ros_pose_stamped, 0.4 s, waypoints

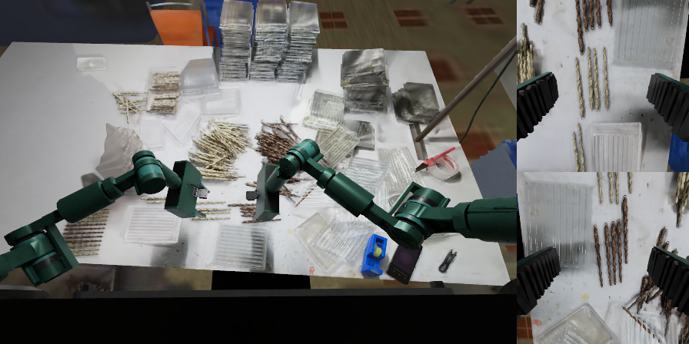R 340 11 159, 1 27 -96, 100 -4 0, 80. L 349 193 162, -2 -27 -96, -100 5 0, 80. Base. Camera 59 1 953, 46 0 -89, -1 -100 -1
right_pose: {position: {x: 0.3405, y: 0.0110, z: 0.1593}, orientation: {x: -0.715, y: -0.686, z: -0.099, w: 0.095}}
right_gripper: {position: 0.0800}
left_pose: {position: {x: 0.3489, y: 0.1934, z: 0.1618}, orientation: {x: 0.683, y: -0.717, z: 0.094, w: 0.102}}
left_gripper: {position: 0.0800}
base: {forward: 0.0000, left: 0.0000, turn_left: 0.000}

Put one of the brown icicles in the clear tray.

right_pose: {position: {x: 0.3406, y: 0.0104, z: 0.0762}, orientation: {x: -0.715, y: -0.686, z: -0.099, w: 0.095}}
left_pose: {position: {x: 0.3497, y: 0.1943, z: 0.0794}, orientation: {x: 0.682, y: -0.718, z: 0.094, w: 0.102}}
